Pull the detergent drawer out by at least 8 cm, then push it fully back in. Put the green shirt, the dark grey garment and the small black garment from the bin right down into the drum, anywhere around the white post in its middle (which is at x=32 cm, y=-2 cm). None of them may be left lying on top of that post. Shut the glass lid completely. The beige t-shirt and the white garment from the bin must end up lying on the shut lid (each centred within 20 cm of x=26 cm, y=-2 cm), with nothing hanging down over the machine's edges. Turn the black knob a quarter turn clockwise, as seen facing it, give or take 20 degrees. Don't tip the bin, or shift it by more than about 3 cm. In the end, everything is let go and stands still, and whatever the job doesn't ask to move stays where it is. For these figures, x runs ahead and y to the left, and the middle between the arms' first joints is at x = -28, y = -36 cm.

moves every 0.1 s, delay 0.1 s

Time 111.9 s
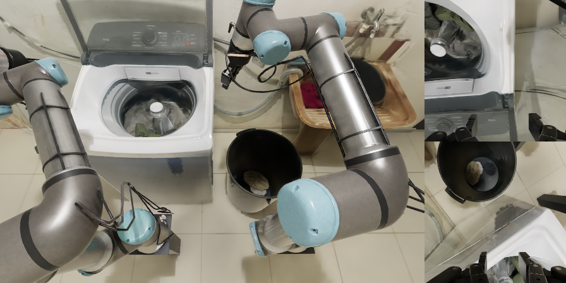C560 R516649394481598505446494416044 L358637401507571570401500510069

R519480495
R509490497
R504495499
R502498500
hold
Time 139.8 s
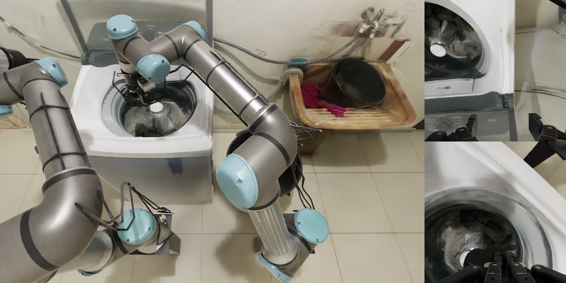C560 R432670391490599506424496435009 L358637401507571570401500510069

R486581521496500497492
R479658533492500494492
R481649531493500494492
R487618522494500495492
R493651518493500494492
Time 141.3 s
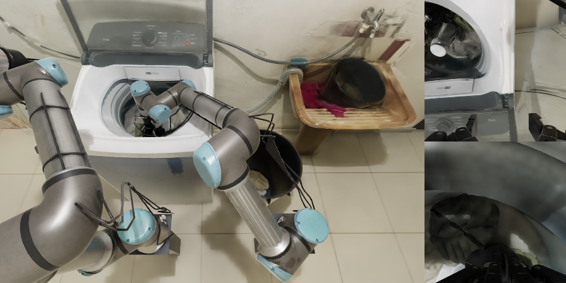C560 R428749401501600493424496436009 L358637401507571570401500510069

R501504500
R500502500
hold
hold
hold
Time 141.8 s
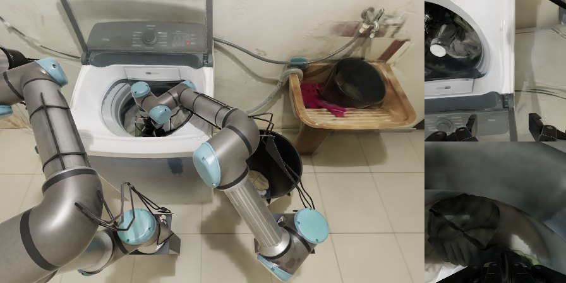C560 R428751401501600493424496436009 L358637401507571570401500510069

hold
hold
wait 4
R500500500500500500535
R500500500500500500535
R500500500500500500535
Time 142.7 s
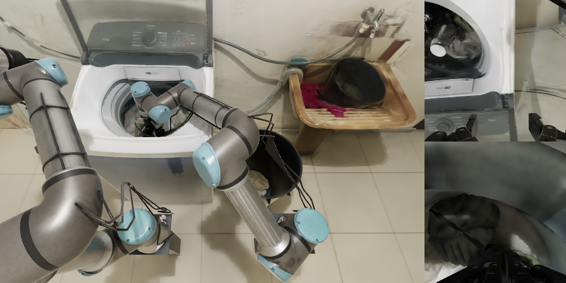C560 R428750401501600493424496436009 L358637401507571570401500510069

R500500500500500500535
R500500500500500500523
R500500500500500500508
hold
hold
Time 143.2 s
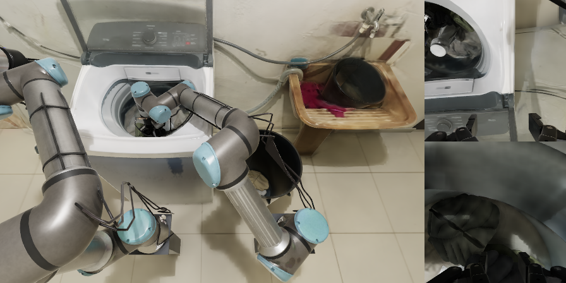C560 R428750401501600493424496436044 L358637401507571570401500510069

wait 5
R500498500
R500496500
R500481499501501499500
R500467499502502499500
R501445498504505498500
R503428497506506498500
R512418496506506499500
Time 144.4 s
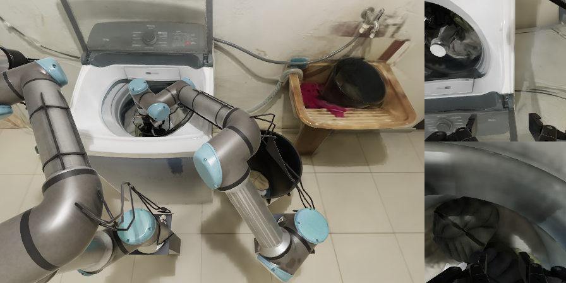C560 R428743400502600494422498437044 L358637401507571570401500510069

R522413495507505500500
R520433495505503500500
R533438494504500501500
R545442495503497502500
R557441494502495504500
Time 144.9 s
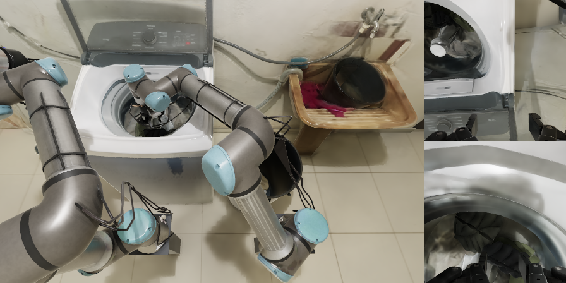C560 R433721399502600500420502440044 L358637401507571570401500510069

R566439494502493504500
R552453495501495504500
R555453495501494504500
R557452495501494504500
R564446494502493505500
